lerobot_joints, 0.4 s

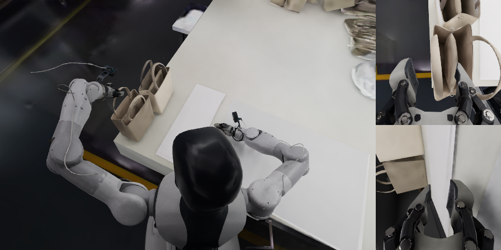R joints -19 -36 -25 -78 74 -21 22, 515 -156 48, 53 78 -34, -18 -29 -94, 25. L joints 138 37 -124 -69 -28 -29 -41, 590 387 349, 56 -31 -77, -49 -87 0, 64. Camera -144 36 1285, 48 -1 -88, -4 -100 -1
{"right_j1.pos": -18.9, "right_j2.pos": -35.9, "right_j3.pos": -25.0, "right_j4.pos": -78.3, "right_j5.pos": 73.8, "right_j6.pos": -20.7, "right_j7.pos": 21.7, "right_grip.pos": 20, "left_j1.pos": 138.4, "left_j2.pos": 37.3, "left_j3.pos": -124.3, "left_j4.pos": -69.2, "left_j5.pos": -27.7, "left_j6.pos": -29.0, "left_j7.pos": -41.0, "left_grip.pos": 51}

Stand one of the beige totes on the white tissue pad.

{"right_j1.pos": -4.3, "right_j2.pos": -18.9, "right_j3.pos": -25.1, "right_j4.pos": -94.8, "right_j5.pos": 69.6, "right_j6.pos": -3.6, "right_j7.pos": 26.6, "right_grip.pos": 20, "left_j1.pos": 139.0, "left_j2.pos": 37.8, "left_j3.pos": -124.7, "left_j4.pos": -68.6, "left_j5.pos": -27.6, "left_j6.pos": -29.0, "left_j7.pos": -40.8, "left_grip.pos": 7}
